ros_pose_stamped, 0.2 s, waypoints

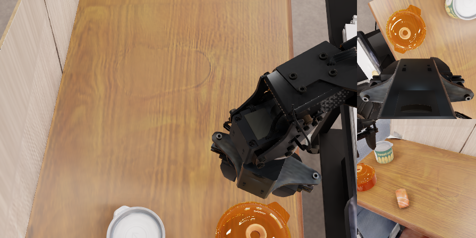R 245 139 141, 0 0 -100, 95 -32 0, 37. Camera 299 299 566, 7 -45 -89, -99 -12 -1
pose: {position: {x: 0.2448, y: 0.1393, z: 0.1406}, orientation: {x: 0.812, y: 0.584, z: 0.000, w: 0.002}}
gripper: {position: 0.0373}

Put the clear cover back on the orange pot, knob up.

finished: true
